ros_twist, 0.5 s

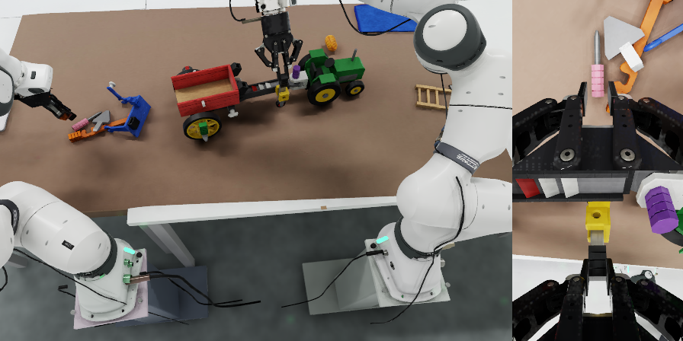R 440 -99 148, -62 -14 -77, 22 -98 0, 21. L 393 526 77, 17 -18 -97, -74 -67 0, 26. Camera -235 17 914, 44 -3 -90, -6 -100 0

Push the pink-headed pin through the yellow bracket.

right_twist: {linear: {x: 0.000, y: 0.000, z: 0.000}, angular: {x: 0.00, y: 0.00, z: 0.00}}
right_gripper: {position: 0.000}
left_twist: {linear: {x: 0.002, y: -0.003, z: -0.052}, angular: {x: 0.00, y: 0.00, z: 0.00}}
left_gripper: {position: 0.027}
